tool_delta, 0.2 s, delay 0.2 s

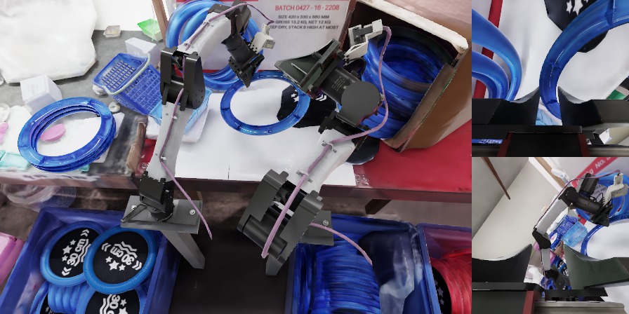R 99 385 470, -68 -13 72, 38 78 50, 71. L 16 643 728, 44 89 9, 44 -13 -89, 38. Camera 762, -2 84 54, 100 3 0

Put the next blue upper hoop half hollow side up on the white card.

R500500500500500500499 L458471563509488508462
